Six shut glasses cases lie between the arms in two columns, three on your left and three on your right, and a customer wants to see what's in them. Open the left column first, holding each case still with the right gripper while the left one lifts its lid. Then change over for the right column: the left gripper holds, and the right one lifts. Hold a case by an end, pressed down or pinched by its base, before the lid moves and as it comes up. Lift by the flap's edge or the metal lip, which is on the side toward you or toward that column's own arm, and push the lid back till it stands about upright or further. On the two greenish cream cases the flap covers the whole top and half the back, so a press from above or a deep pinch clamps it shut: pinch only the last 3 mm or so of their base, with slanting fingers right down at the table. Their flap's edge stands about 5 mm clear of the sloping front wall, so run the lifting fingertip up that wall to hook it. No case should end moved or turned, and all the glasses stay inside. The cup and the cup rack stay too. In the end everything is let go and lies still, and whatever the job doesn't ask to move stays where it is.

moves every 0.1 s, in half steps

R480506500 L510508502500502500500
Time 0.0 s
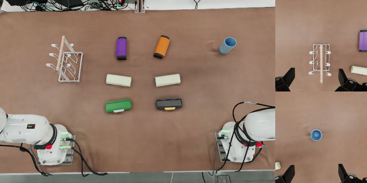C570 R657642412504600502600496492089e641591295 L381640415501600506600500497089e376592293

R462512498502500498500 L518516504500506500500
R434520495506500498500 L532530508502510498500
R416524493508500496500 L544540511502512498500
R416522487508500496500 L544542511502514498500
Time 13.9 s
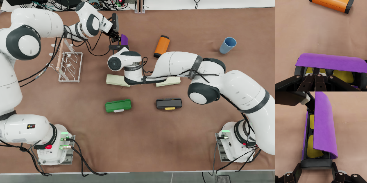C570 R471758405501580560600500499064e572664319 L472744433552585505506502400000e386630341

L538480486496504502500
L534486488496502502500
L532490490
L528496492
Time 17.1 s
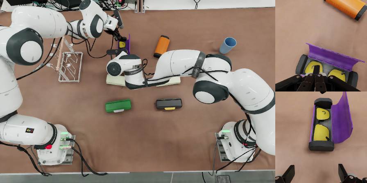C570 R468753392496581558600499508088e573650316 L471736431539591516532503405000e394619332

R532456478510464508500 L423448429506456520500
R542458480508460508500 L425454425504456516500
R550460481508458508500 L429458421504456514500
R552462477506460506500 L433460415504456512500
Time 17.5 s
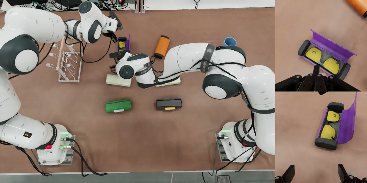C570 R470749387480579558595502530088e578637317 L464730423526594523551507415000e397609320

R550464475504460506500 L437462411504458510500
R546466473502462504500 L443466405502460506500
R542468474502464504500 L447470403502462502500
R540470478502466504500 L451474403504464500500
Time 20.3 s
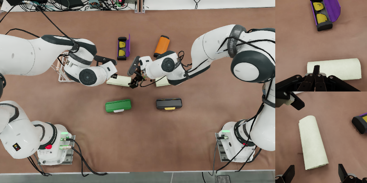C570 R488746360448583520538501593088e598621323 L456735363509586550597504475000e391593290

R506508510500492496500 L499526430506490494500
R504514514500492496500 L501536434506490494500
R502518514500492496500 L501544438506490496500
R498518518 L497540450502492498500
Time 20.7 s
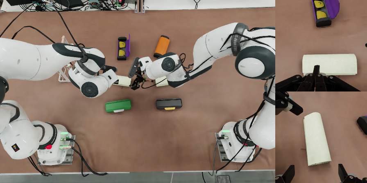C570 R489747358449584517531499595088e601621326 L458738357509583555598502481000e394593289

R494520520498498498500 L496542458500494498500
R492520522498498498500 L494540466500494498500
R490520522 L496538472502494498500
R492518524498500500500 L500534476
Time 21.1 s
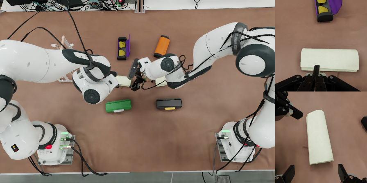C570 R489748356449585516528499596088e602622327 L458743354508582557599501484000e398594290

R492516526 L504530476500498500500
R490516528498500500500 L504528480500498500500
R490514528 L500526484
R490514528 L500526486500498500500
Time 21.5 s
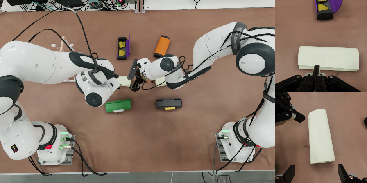C570 R489749356450585514525498597088e602622328 L459746353508581558599500486000e401596292

R490516530498502502500 L498526486
R490514530 L498522484
R488512530 L498516482
R488510532 L496512482
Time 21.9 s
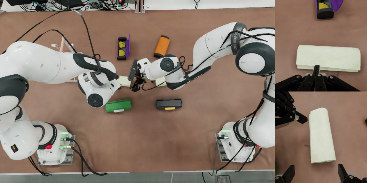C570 R489749355450585514524498597088e602623329 L459749354507581559599500487000e403597293

R488510532 L496508482
R488510532498506502500 L494506482
R488510530 L494506482
R490508522 L494506482
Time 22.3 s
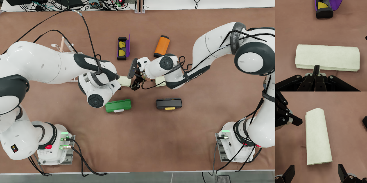C570 R489750358450585514526499597088e602624330 L460749353508581558599500487000e404597293

R492506512 L492506486
R494502504 L490504488
L490502494
R500496498 L492498496
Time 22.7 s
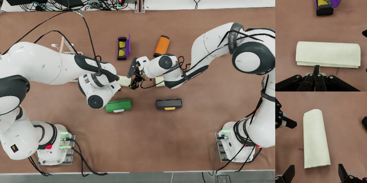C570 R487751360449585514526500596088e602626331 L459750352507581558599501486000e404597293

R502496498 L496496500
R504496498 L498496500
R504496500 L500494502
R506496500 L500494502
R506496500 L500494502
R504496498 L500494502
R504496498 L500494502
R504496498 L500494502
R504496498 L498494502
R504496498 L498496500
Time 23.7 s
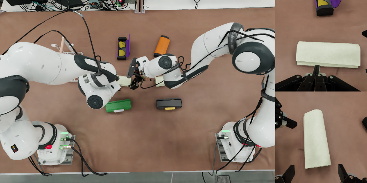C570 R487751360449585514526500597088e602626331 L459750352508581558599500486000e404597293

R504496498
R504498498
R506498498
R506500498
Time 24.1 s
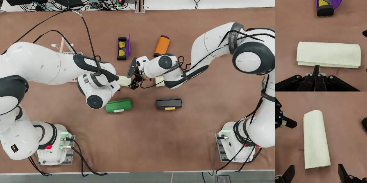C570 R487751360449585514526499597088e602626331 L459749352508581558599500487000e403597293

R506500498
R504500498
hold
hold
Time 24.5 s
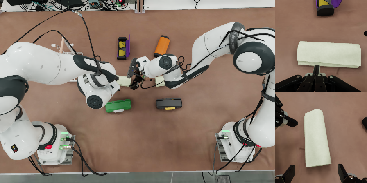C570 R488751359449585514526499597088e602625331 L458749351508581558599500487000e403597293

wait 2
R500516502 L502514502
R498530502 L504526502
R496528500 L504526502
R488530496 L504538502
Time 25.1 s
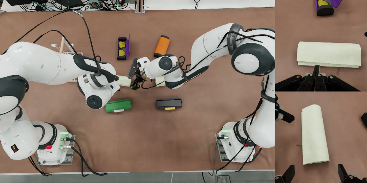C570 R489753360451586515527498596088e601626330 L458750352508581558599500486000e404597293

R482530496 L506544502
R480528498 L508544504
R480528500498498506500 L510542506
R478528502498498506500 L514538510
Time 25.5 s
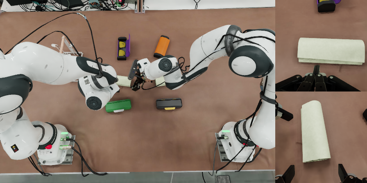C570 R490755359452586515527498596088e599626329 L457753350508582557599501486000e405598294

R476526502498498506500 L516534512
R476528502498496506500 L516532512
R474524500498496508492 L516528512
R474524500498496508492 L516526510
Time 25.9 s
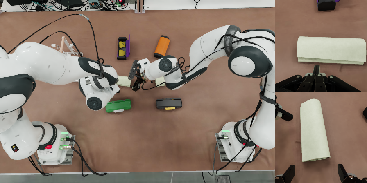C570 R491756359452586515528498596084e599626329 L457754351508582557599501486000e407599295

R474522502500496508492 L516524510
R474520500500496506500 L516522510
R472520500498496506500 L514522512
R472518498498496506500 L512522510
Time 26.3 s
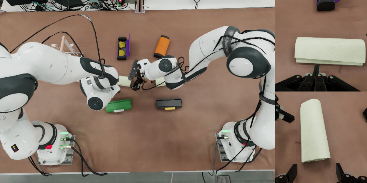C570 R490757359452586515527498596080e598627329 L458755351508581558599500486000e408600296

R476518500498498506500 L508518506
R480514500 L504512502
R488510502
R494502502
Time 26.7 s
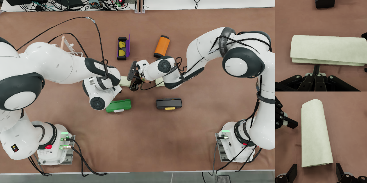C570 R487760359449585514527500596080e596631331 L459758352507582557599501487000e411602298

R500500502 L498494500
R502498500 L498496500
R504498498502500498491 L498496500
R506500500502500498491 L498496500
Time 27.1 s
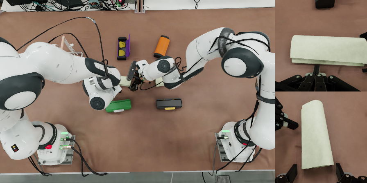C570 R486760359449585514526500596076e596632331 L459758352507581558599501486000e411602298

R506500500500500498492 L498496498
R508500502 L498496498
R508498502 L498496498
R508498502 L498496498
R508498502 L498496498
R508498502 L498496498
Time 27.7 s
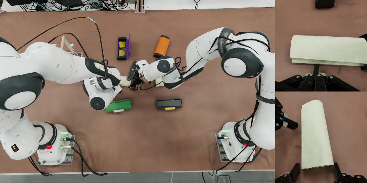C570 R487760359449585514526500596072e596632331 L459758352508581558599501486000e411602298

R506498500 L498496498
R506498498 L498496500
R504502494 L498498500
R504504494
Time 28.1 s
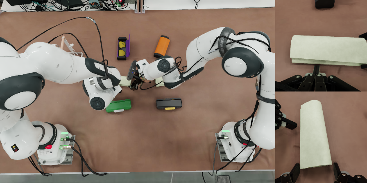C570 R487760360449585514526500596072e596631331 L460758352508581558599501486000e411602298

R504508494 L498500498
R504508494 Le490500510
R502510496 Le490500510
R502512496 L496500498
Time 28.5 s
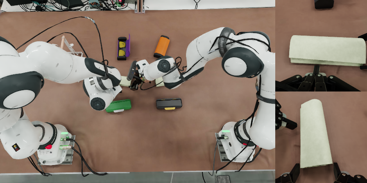C570 R487760360449585514526500596072e596632331 L460758352508581558599500487000e410602299

R502510496 L492500500
R502510496 L494500498
R502508498 L498500498
R500508498
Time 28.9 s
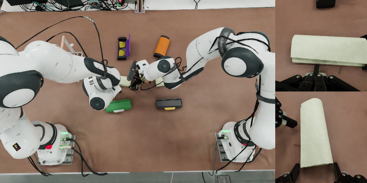C570 R487761360449585514526500596072e596632331 L459758352507581558599500487000e410602299

R500506498
R500506498
R498504498
hold
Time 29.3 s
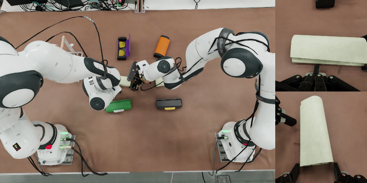C570 R488761359450586514526499597072e596632331 L459758352508581558599500487000e410602299

hold
hold
hold
hold
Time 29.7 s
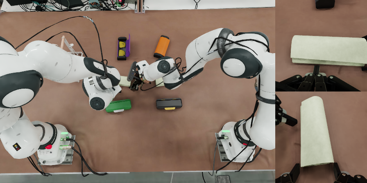C570 R487761359450585514526500597072e595632331 L459758352508581558599500486000e409602299

R498496502
R500492502
R500494502
R500496502
R500496502502500500496
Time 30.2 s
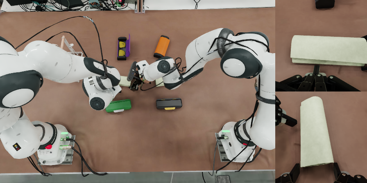C570 R487761359450585514526500596072e595632331 L459758352508581558599500486000e409602299

R500496502
R500496502
hold
hold
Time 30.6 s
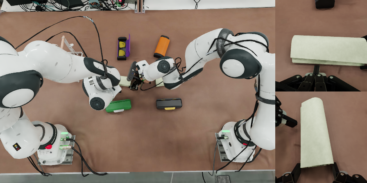C570 R487761359449585514526500597068e595632331 L459758352508581558599500486000e409602299

R504498500
R504498500
R504498500
R504498500
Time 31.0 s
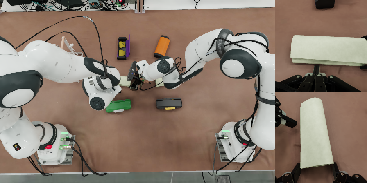C570 R487761359449585514527500596068e595632330 L459758352508581558599500486000e409602299

R504498500
R504498500500498500490
R504498500500498500490
R504498500500500500490
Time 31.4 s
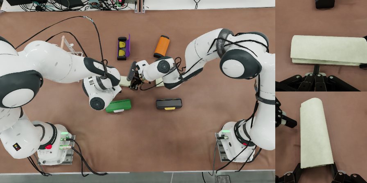C570 R487761360449585514527500596063e595632330 L459758352508581558599500486000e409602299

R504500500500500500495
R504500500500500500495
R504500500500500500495
hold
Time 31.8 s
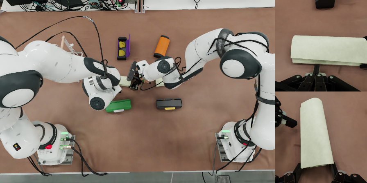C570 R487761359449585514526499596063e595632330 L459758352508581558599500486000e409602299

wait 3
L500504500
L500508502
L500508506
L502508510
L502508510
L502508508
L504508508
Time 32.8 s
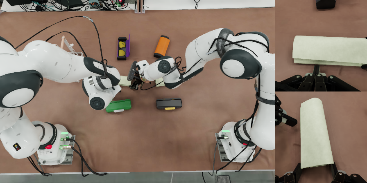C570 R487761360449585514527499596063e595632330 L459758353507581558599501487000e409602299

L504508506
L504508506
L504508506
L504508506
L506508506
L506508504
L506508504
L504508502
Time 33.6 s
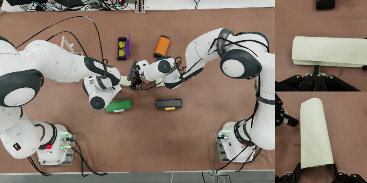C570 R487761360449585514527500596063e595632330 L459759353507581558599501486000e410602300

L502506500
hold
hold
hold
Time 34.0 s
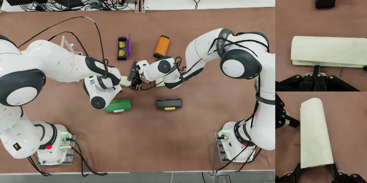C570 R488761360449585514527500596063e595632330 L459759354507581558599501486000e411603301

hold
hold
hold
hold
hold
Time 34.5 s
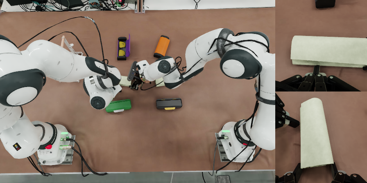C570 R488761360449585514527500596063e595631330 L459760353507581558599501486000e411603301

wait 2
L502496504
L502496508
L502494510
L502494512
L502490512
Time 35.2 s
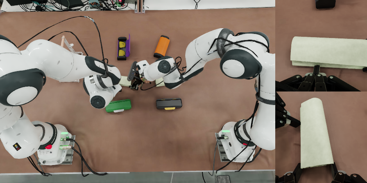C570 R488761360449585514527499596063e595631330 L459759354508582557599500487000e410603301

L504486516
L504478518
L504470522
L506456530
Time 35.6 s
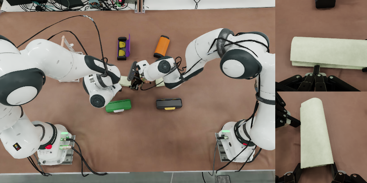C570 R488761360449585514527499596063e595631330 L460759354508582557599499487000e410602301

L506442538
L505438546
L503440548
L500456536
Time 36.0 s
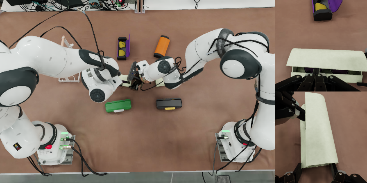C570 R487761359449585514526499596063e595631330 L462751361509581558599499486000e407600299

L498468534
R500500504 L498480530
R500500506 L500484530
R500500506 L500486530
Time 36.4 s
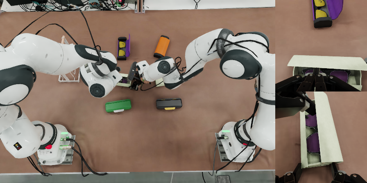C570 R487761359449585514526500597063e595631330 L462749366509581558599499486000e405600299

R500500506 L500488522
R500500504 L500494520
R500500504 L502496520
R500500504 L502500522
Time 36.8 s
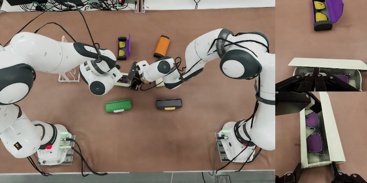C570 R487761359449585514527500596063e595631330 L462747368509581558599499486000e404600300

R500500504 L502502524
L502504524e498508520
L502504520e498508520
L502506516
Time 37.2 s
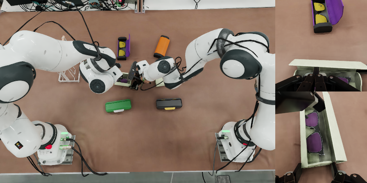C570 R487761359450585514527500596063e595631330 L462747370510581558599499485000e404600301

L500506512
L500506510
L502504508
L502504508
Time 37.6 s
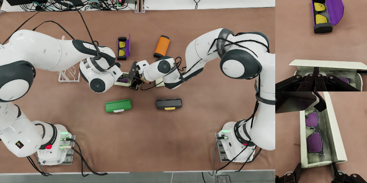C570 R487761359450585514527500596063e595631330 L462747370509581558599499486000e404600302

L502504508
L500504506
L500504504
hold
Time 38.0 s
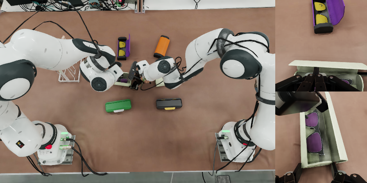C570 R487761359450585515527500596063e595631330 L462748371508582557599500486000e404601302

hold
hold
hold
hold
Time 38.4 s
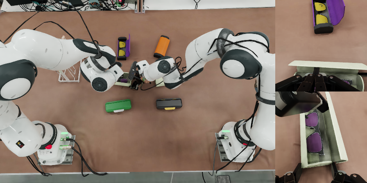C570 R488761360450585515527499596063e595631330 L463748371508581558599500486000e404601303

R500498498500498500526
R500496498500498500526
R510492494500500500526 L496496480
R522486494498502500514 L494492460
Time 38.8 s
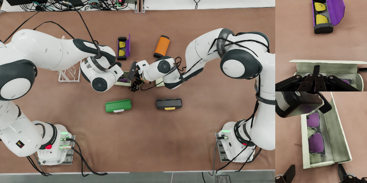C570 R487761359450585514525499597088e595631330 L463748371508581558599500486000e404601302

R538480490 L495482432502498498500
R554470487 L493472410
R558464487 L493462408504498496500
R562460481500500500500 L491452402506498494500
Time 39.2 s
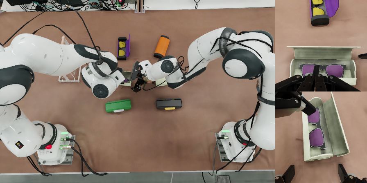C570 R492759358449585513525499597088e596628329 L465748361508582557599501486000e404599298

R558456473500498500500 L489450402506496492500
R556456465498496500500 L487452398506496494500
R545458453498494500500 L487456396504496494500
R537460442498490498500 L489460394504496494500
